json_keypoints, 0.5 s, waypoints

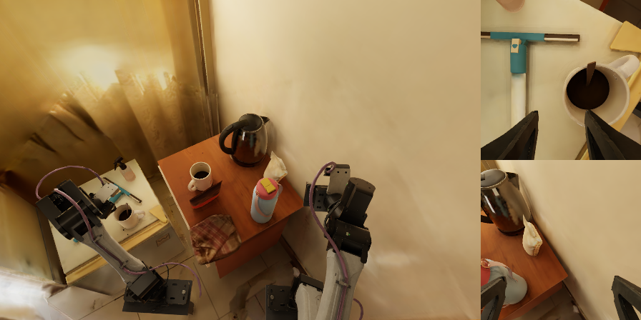R 273 -267 309, 82 3 -57, 2 -100 -2, 90. L 312 520 -48, 36 -10 -93, -41 -91 -6, 40. Camera -96 -27 1000, 54 1 -84, 5 -100 2
{"right": {"points": [174.6, -271.1, 377.5, 271.7, -212.5, 310.1, 274.4, -322.1, 307.9]}, "left": {"points": [269.3, 532.4, 63.2, 299.8, 492.4, -49.9, 324.7, 547.4, -46.5]}}

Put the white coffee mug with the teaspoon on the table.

{"right": {"points": [174.6, -271.1, 377.7, 271.8, -212.5, 310.3, 274.5, -322.0, 308.1]}, "left": {"points": [280.7, 519.0, -1.8, 313.1, 485.0, -116.2, 328.6, 542.4, -113.3]}}
